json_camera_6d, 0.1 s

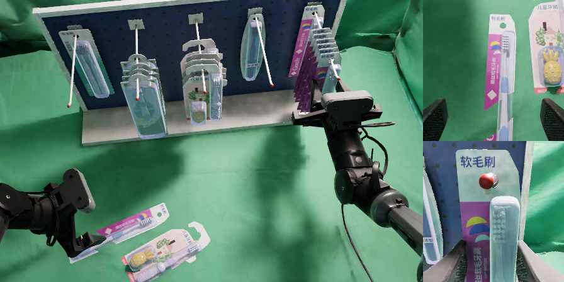R 223 -107 827, -10 -82 56, 99 -10 3, 40. L -236 154 834, 46 20 86, 46 78 -43, 82. Camera 908, -2 -49 -87
{"right": {"position": [0.223, -0.107, 0.827], "rotation": [-0.030, -0.564, -0.825, 0.995, -0.100, 0.032], "gripper": 0.040}, "left": {"position": [-0.236, 0.154, 0.834], "rotation": [0.757, -0.597, -0.268, 0.462, 0.777, -0.427], "gripper": 0.082}}

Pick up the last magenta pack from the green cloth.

{"right": {"position": [0.223, -0.107, 0.827], "rotation": [-0.030, -0.564, -0.825, 0.994, -0.100, 0.032], "gripper": 0.029}, "left": {"position": [-0.241, 0.160, 0.831], "rotation": [0.781, -0.563, -0.271, 0.405, 0.786, -0.466], "gripper": 0.083}}
